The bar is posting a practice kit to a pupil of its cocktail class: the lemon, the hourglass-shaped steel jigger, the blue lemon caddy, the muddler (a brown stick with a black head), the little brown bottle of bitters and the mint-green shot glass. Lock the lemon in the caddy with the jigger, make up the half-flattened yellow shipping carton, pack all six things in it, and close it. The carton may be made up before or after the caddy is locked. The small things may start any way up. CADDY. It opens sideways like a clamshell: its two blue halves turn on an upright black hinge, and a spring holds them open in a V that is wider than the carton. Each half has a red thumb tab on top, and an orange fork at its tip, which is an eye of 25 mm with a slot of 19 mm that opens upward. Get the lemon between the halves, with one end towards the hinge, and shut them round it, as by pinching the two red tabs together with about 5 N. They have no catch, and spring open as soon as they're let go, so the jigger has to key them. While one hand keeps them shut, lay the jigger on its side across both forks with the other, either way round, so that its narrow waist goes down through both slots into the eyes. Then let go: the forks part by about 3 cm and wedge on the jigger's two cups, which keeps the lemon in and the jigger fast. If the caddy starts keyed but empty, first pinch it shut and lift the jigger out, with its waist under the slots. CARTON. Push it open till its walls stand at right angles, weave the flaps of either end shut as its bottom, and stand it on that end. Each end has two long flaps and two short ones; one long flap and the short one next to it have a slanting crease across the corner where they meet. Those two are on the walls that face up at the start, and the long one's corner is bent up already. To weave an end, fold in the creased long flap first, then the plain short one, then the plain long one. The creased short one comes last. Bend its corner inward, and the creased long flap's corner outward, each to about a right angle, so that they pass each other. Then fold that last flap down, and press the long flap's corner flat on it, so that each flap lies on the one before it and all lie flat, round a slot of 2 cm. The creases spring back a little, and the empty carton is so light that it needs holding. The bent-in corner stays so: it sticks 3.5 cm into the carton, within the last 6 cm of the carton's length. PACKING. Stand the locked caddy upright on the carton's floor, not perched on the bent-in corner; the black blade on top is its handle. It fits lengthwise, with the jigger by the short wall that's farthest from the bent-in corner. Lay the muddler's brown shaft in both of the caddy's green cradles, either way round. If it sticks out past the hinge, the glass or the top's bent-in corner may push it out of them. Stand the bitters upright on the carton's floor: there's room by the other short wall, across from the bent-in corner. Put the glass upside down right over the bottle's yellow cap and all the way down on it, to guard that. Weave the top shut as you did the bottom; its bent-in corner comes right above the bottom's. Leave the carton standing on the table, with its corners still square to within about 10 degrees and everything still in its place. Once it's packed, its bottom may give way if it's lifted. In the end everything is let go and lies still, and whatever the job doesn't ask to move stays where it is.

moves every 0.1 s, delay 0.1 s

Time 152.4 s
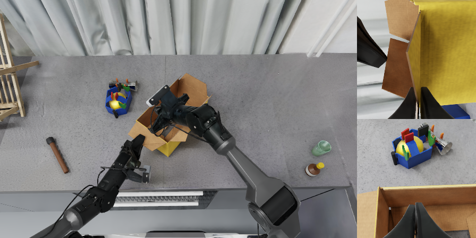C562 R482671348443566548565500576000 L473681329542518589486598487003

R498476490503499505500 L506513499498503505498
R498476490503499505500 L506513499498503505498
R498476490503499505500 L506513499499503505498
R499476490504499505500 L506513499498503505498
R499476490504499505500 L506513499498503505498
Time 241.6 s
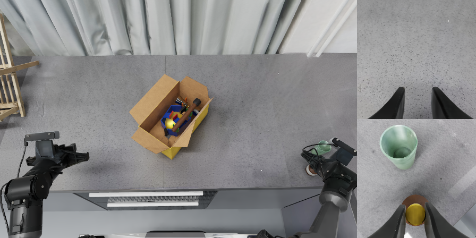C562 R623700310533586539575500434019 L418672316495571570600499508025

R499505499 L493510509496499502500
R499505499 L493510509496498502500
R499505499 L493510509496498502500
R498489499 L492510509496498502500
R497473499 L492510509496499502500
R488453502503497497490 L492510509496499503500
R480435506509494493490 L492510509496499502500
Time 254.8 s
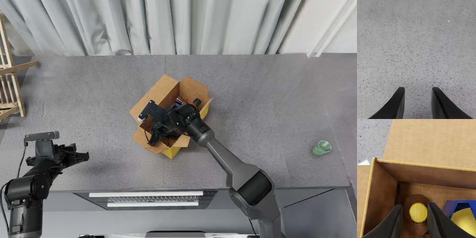C562 R479695343456586525549500587025 L418672316495571570600499508025

R502417503516502515540 L492510509496499502500
R503409503518503517540 L492510509496498502500
R525423501513508514534 L493510509496499502500
R546439499508513510514 L493510509496498502500
R567466498502519505500 L492510509496498502500
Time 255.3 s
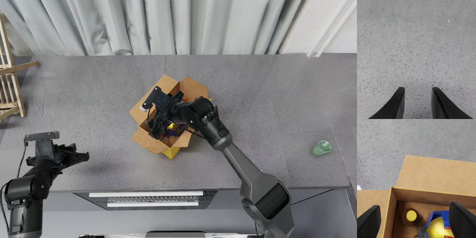C562 R483666343445573540552492585071 L418672316495571570600499508025

R577488497497522502500 L492510509496498502500
R583501497495525500500 L492510509496499502500
R584505497495526499500 L492510509496499502500
R585505497497528499500 L492510509496499502500
R585505496498529500500 L493510509496499502500
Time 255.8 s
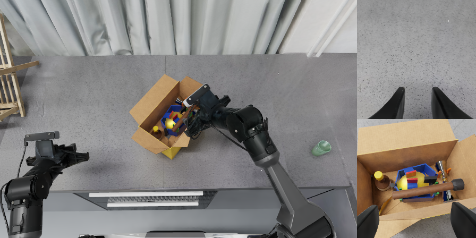C562 R516661339459575552575496566073 L418672316495571570600499508025

R587506497498531500500 L493510509496499502500
R588506498499532500500 L493510509496498502500
R589506497499533500500 L493510509496498502500
R589507497499534500500 L492510509496498502500
R590507496499536500500 L492510509496499502500
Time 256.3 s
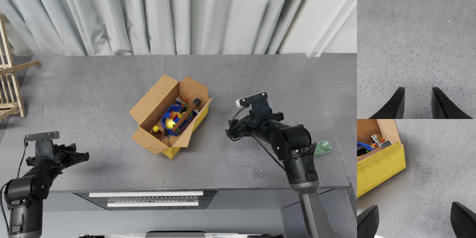C562 R552660334484575564596497528073 L418672316495571570600499508025

R591507495499537500500 L493510509496499502500
R592513494499537500500 L492510509496499502500
R591519493499536500500 L493510509496499502500
R584534493499531500500 L493510509496499502500
R579545495499528499500 L493510509496499502500
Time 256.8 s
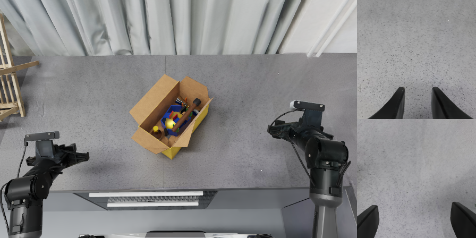C562 R588663328515576563598499478073 L418672316495571570600499508025

R572554496499523499500 L492510509496498502500
R568557497499521499500 L492510509496498502500
R560553498499518499500 L492510509496498502500
R554550499499515500500 L492510509496499502500
R547543499499513500500 L492510509496499502500
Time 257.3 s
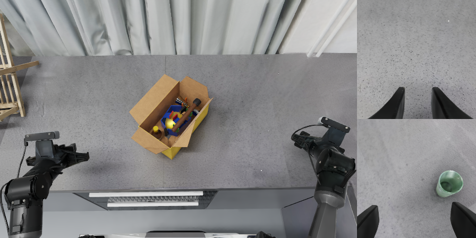C562 R613682323533577555586499449073 L418672316495571570600499508025

R542538499500511500500 L492510509496498502500
R534533500500509500500 L493510509496498502500
R531529501500508500500 L493510509496498502500
R522521502499505500500 L492510509496499502500
R515515503 L492510509496499502500
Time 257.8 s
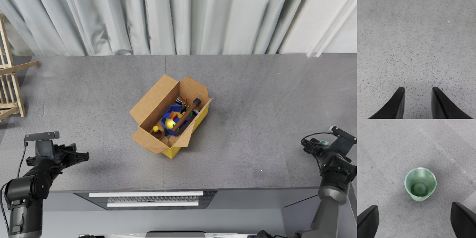C562 R625694321539577550579500438073 L418672316495571570600499509025

R510511504 L492510509496499502500
R508510504 L493510509496499502500
R508510504 L493510509496499502500
R508510504 L493510509496498502500
R508510504 L492510509496498502500
R508510504 L492510509496498502500
R507507502 L492510509496499502500
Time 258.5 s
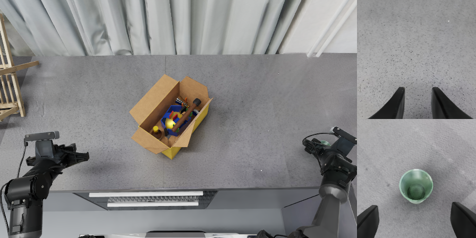C562 R627696321540578549578500437073 L418672316495571570600499508025

R505504501 L492510509496499502500
R503501500 L492510509496499502500
L493510509496499502500
L493510509496498502500
L493510509496498502500
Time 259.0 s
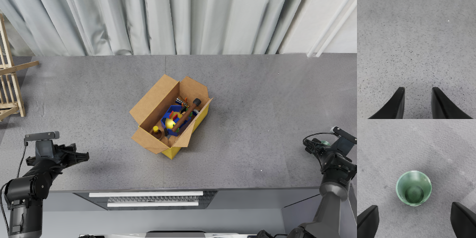C562 R628697322540578549577500437073 L418672316495571570600499508025

L492510509496498502500
L493510509496499502500
L493510509496499502500
L493510509496499502500
L493510509496499502500
L492510509496499502500
L492510509496499502500
L493510509496499502500
L493510509496499502500
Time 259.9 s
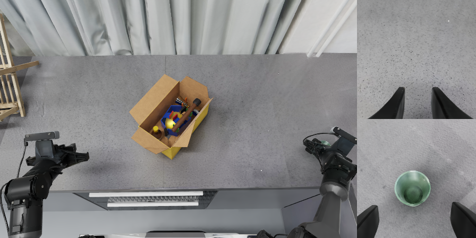C562 R628697321540578548577499437073 L418672316495571570600499508025

L493510509496498502500
L492510509496498502500
R502503505502500500500 L493510509496498502500
R505507510503500499500 L493510509496499502500
R507511512 L492510509496499502500
R506514510 L492510509496499502500
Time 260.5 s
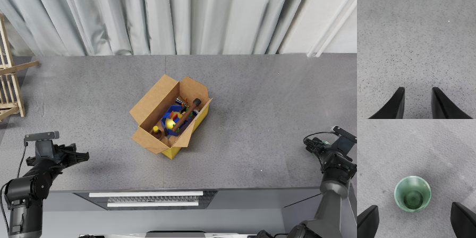C562 R630698324541576550577499437073 L418672316495571570600499508025

R504514508 L493510509496499502500
R503512506 L493510509496499502500
R502510505 L493510509496498502500
R502509504 L492510509496498502500
R501506503 L492510509496498502500
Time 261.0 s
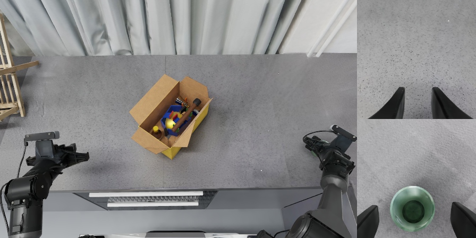C562 R632703327541576550578499437073 L418672316495571570600499508025

R501506503 L492510509496499502500
R501506504 L492510509496499502500
R500504503 L492510509496498502500
R499502502501500500495 L493510509496499502500
R499500501501500500495 L493510509496498502500
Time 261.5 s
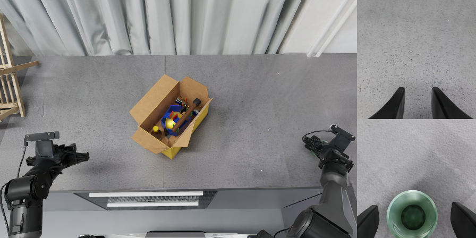C562 R633706328541577550577500437072 L418672316495571570600499508025

R498499500501500500490 L492510509496498502500
R498500500501500500490 L492510509496498502500
R498499500501500501490 L492510509496499502500
R497500499500500501490 L492510509496499502500
R497500499500500501490 L492510509496499502500
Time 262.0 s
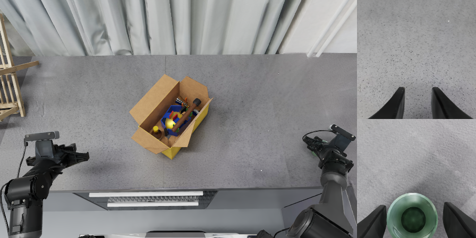C562 R634706328541576550577500437055 L418672316495571570600499508025

R497500499500500501490 L493510509496499502500
R497500499500500501490 L493510509496498502500
R497500499500500501490 L493510509496498502500
R497500499500500501490 L492510509496498502500
R497499499500500501495 L493510509496499502500
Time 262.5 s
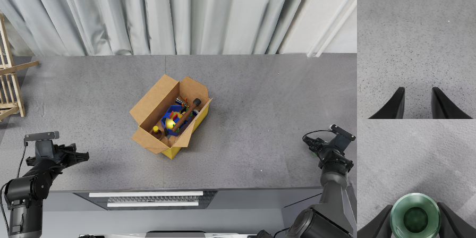C562 R634706329541576550577500437043 L418672316495571570600499509025

R497500499500500501495 L493510509496499502500
R498500499500500501495 L492510509496499502500
R498500499500500501505 L492510509496499502500
R497500499 L493510509496499502500
R498500499 L493510509496499502500
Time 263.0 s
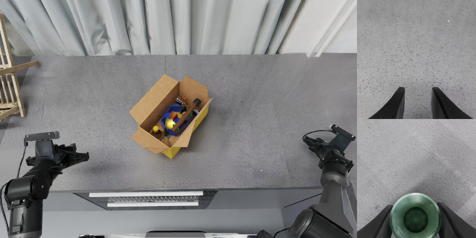C562 R634706329541576550578500437042 L418672316495571570600499508025

R498500499 L493510509496498502500
R497499499 L492510509496498502500
R497500499 L492510509496498502500
R498500499 L493510509496499502500
R498500499 L493510509496499502500
R497500499 L492510509496499502500
R498500499 L492510509496498502500
R498500499 L493510509496499502500
R497499499 L493510509496498502500
R498500499 L492510509496498502500
R498500499 L492510509496498502500
